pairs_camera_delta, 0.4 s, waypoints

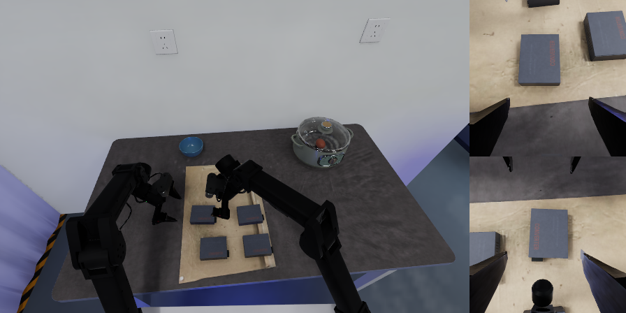R -75 174 817, -53 56 64, 0 -75 66, 86. L -219 194 827, 58 54 61, 0 75 -67, 90. Camera 837, -1 -67 -74

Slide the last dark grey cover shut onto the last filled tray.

R: position x=+9 y=+2 z=-9 rotation rx=-1.7 ry=+0.2 rz=-0.9 grip=+1 | L: position x=-5 y=-2 z=-10 rotation rx=+0.0 ry=+0.2 rz=+0.3 grip=+1
